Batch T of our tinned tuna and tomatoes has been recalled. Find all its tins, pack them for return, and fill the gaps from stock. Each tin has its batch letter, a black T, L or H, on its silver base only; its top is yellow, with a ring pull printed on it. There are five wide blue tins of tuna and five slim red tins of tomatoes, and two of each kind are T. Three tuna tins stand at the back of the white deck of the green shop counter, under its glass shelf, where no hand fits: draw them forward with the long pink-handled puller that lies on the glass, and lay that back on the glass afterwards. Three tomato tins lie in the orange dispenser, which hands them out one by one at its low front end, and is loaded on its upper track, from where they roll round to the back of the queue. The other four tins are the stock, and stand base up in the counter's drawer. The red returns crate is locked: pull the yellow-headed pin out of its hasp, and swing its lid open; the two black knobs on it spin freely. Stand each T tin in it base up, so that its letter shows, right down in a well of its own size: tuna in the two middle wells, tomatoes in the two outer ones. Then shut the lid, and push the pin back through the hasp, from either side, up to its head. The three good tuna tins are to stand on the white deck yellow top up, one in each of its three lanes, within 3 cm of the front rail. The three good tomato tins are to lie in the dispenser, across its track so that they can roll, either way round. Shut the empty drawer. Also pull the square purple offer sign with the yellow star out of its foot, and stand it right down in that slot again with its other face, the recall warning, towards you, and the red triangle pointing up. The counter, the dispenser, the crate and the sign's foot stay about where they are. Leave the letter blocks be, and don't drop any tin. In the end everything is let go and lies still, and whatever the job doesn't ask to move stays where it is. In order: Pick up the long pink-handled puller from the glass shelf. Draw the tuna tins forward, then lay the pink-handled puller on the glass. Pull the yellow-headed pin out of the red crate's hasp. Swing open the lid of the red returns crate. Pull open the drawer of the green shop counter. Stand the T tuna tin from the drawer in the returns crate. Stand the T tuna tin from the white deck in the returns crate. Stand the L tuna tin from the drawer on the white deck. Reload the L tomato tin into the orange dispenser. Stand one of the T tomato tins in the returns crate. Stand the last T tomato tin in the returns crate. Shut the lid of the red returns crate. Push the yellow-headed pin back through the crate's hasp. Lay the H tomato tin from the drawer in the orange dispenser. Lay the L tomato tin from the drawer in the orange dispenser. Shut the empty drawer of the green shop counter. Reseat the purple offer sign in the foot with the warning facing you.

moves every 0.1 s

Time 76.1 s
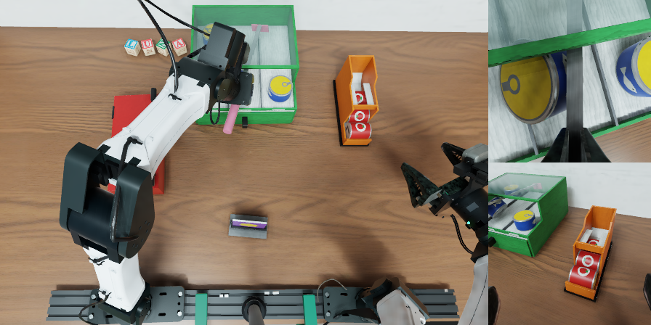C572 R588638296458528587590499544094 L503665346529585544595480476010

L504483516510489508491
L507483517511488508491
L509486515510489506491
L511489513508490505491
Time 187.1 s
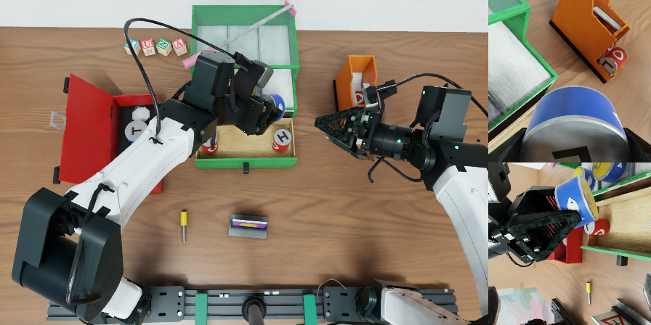C572 R540637309415539535544589507094 L519650327575555536563456436060

R485496517449508517500 L494446457471493449490
R484497517448509516500 L489446455473498454490
R484499517448509514500 L486447456475502460490
R483500516447510512500 L497476465478505476490
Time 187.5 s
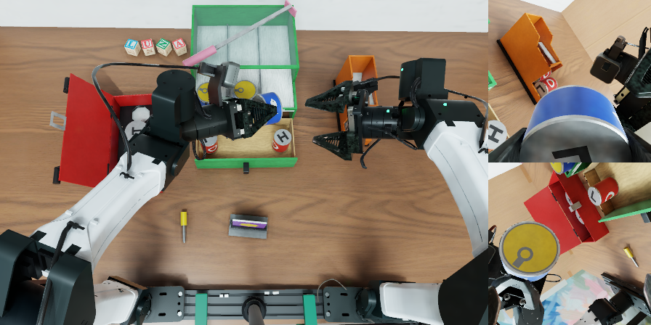C572 R535639313411542519530583453094 L516635318591523534537421452060

R483500516447510511500 L509504473480507489490
R485495514453509509500 L511513482486506496490
R487490512460508507500 L507510488492504498490
R492497507475506505500 L504503490497503498490
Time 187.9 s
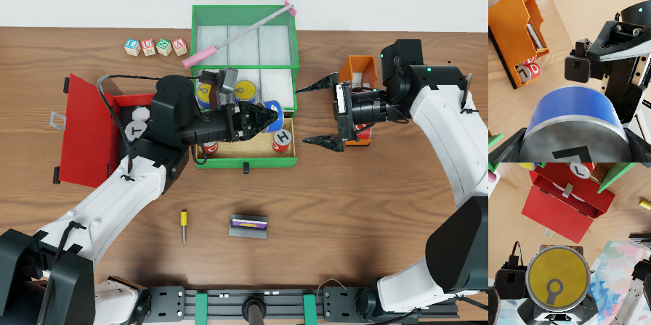C572 R531639316410542506519553417094 L517637315593522528531413463060

R495507503486503504500 L503500491499503499490
R498510500491502503500 L503501491500503499490
R498510501493501502500 L503501491
R499508501494501502500 L503501492
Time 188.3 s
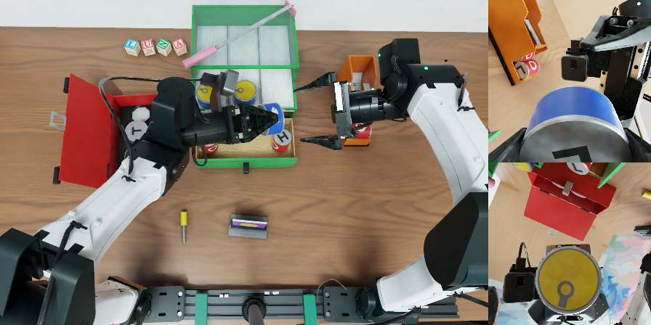C572 R530639316409541505517548414094 L517638314594521527530412464060

R499507501495500502500 L502498495
R499507501496500502500 L501496498
R499507501496500502500 L500496499
R499504500497500501500 L500496499
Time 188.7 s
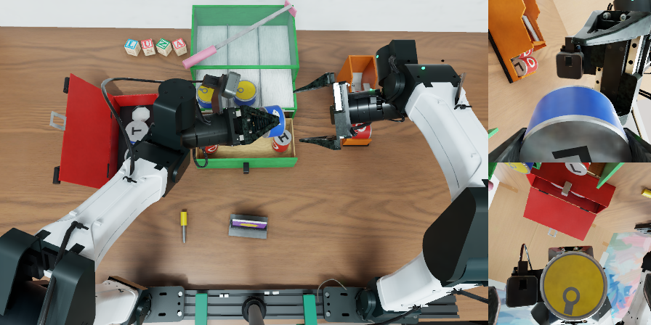C572 R530640316409541505516546412094 L518638313594521525530412464060

R499502500 L500497499
L499497499
L499497499
L499497500
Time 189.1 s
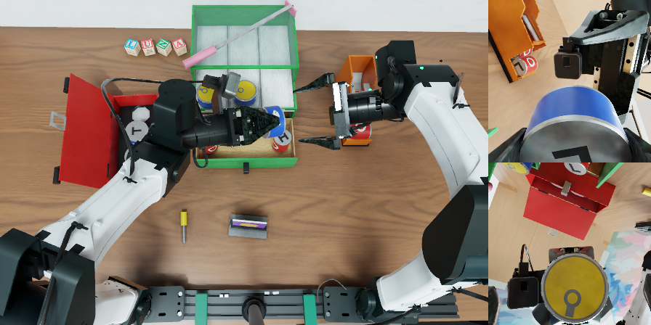C572 R530641317409540504516545412094 L518638313594521525530412463060

L499497500
L500498500
hold
hold
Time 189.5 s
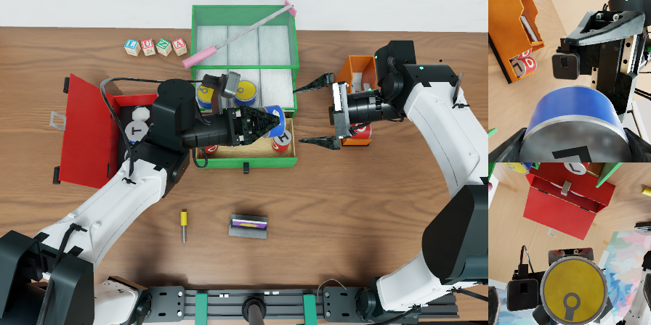C572 R530641317409540504516545412094 L518638312594521525529412463060

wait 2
R490495496502501499500
R480490491503502498500
R474486487501503498500
R475480487500504499500
